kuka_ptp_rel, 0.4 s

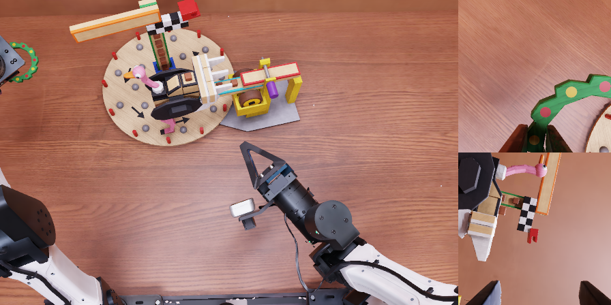R joints 39 70 12 65 -1 -108, 273 -27 247, 76 64 12, -28 16 95, 47. L joints 20 113 114 -63 -8 -21, 444 439 239, 39 28 -88, 67 -74 6, 12. Camera 48 24 895, 32 -2 -95, -3 -100 1

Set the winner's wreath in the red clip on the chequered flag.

R: GRIP(48.3)
L: PTP_REL {A1 -2.59, A2 -2.48, A3 8.82, A4 -7.04, A5 0.56, A6 2.94}
L: GRIP(7.2)
